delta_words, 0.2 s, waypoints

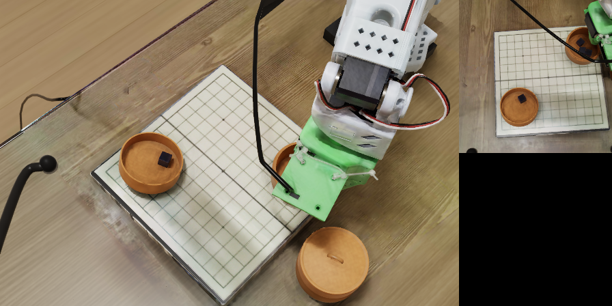R 85 517 239, -1 100 -1, 86 0 -52, 4. Camera 567, 0 89 45, 100 0 0

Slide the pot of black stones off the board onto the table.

R right 11 up 9 near 4 tipaway 2 cw 1 tipright 1 close 4
